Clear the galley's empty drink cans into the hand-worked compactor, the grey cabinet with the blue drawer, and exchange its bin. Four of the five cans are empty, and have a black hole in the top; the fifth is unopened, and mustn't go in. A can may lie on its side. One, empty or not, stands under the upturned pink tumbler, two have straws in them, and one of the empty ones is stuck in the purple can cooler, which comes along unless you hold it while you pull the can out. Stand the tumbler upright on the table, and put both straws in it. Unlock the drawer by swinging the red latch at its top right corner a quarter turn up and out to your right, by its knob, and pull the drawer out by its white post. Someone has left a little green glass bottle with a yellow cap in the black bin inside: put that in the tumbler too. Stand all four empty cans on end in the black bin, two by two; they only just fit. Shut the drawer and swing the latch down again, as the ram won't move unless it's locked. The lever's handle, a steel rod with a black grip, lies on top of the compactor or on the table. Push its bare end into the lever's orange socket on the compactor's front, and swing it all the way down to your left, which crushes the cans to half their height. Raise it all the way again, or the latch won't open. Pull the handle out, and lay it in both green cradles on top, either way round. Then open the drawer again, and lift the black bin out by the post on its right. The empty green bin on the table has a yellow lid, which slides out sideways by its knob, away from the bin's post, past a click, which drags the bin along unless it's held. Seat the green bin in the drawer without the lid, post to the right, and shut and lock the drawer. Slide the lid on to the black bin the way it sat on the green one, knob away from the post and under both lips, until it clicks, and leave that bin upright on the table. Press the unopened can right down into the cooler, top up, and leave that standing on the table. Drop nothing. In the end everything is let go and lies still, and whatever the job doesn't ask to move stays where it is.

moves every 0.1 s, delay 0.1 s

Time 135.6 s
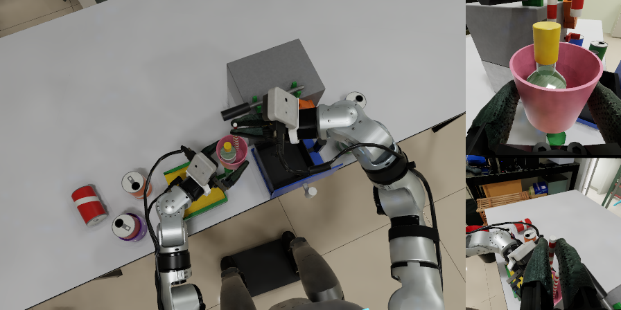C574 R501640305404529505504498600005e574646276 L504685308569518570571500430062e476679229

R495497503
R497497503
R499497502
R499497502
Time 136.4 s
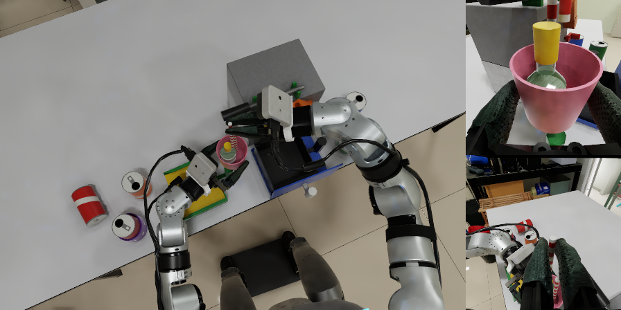C574 R499640305404528503503499600005e572645276 L504685308569518570571500430062e476679229

hold
hold
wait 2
R504507491
R508513482
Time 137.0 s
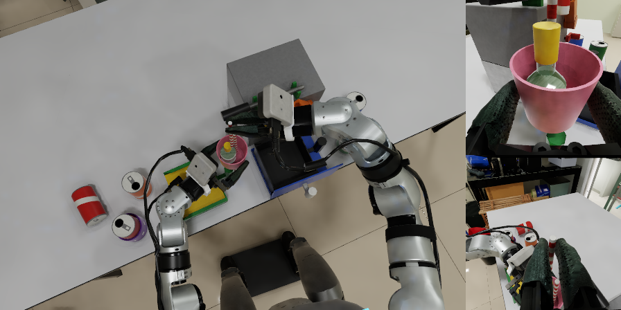C574 R499640305404527503503499600005e573646276 L504685308569518570571500430062e476679229

R506521483
R503525490
R500527497
R499525499
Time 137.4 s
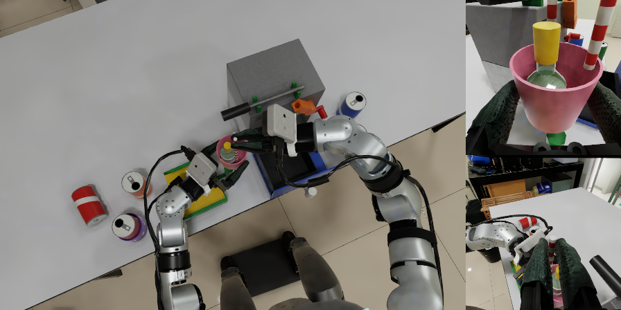C574 R502649301404527502503500600005e577653274 L504685308569518570571500430062e476679229

R499522500
R499513500
R499511499
R500511499
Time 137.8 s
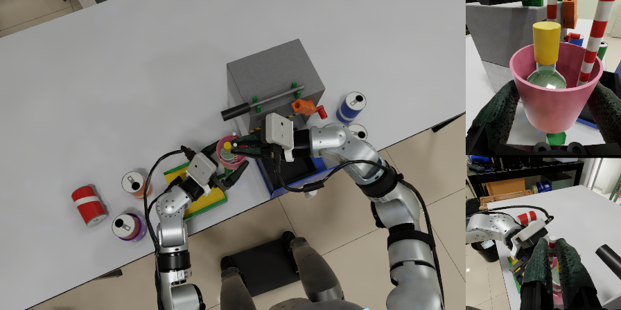C574 R501655301404527503503500600005e578658273 L504685308569518570571500430062e476679229

R500513499
R500511499
R499510499
R500510500
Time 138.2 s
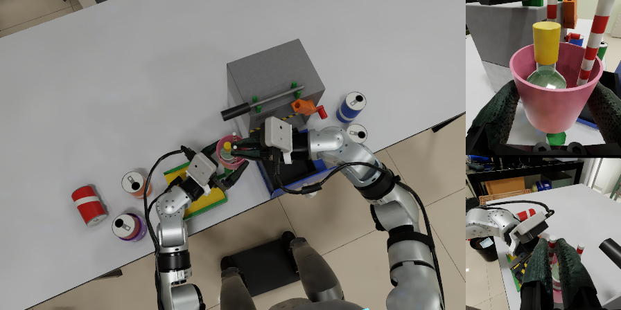C574 R501659301404527503503499600005e578660272 L504685308569518570571500430062e476679229

R500510500
R500509500
R500506500
R500504500
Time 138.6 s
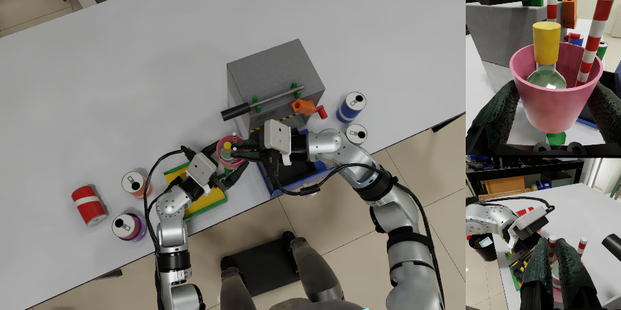C574 R501661301404527503503499600005e578661271 L504685308569518570571500430062e476679229

R500504500
R500503499
R500503499
R500502499
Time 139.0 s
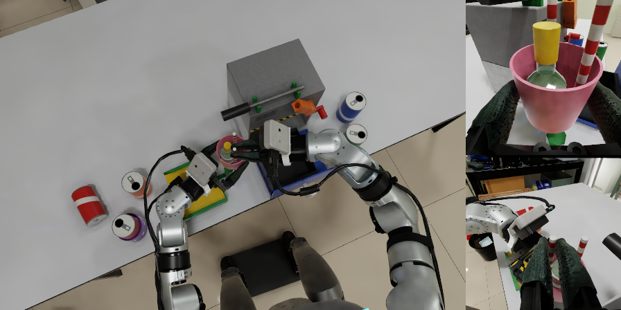C574 R501661301404527503503499600005e578662271 L504685308569518570571500430062e476679229

hold
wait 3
R500501500500500500532
R500500500500500500532
R500500500500500500522
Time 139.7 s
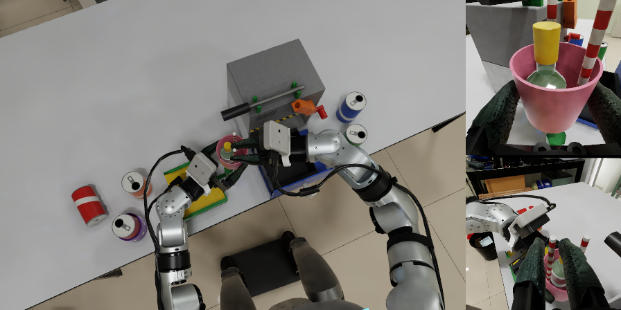C574 R501662300404527503503499600023e578662271 L504685308569518570571500430062e476679229

R500500500501500500505
hold
hold
hold
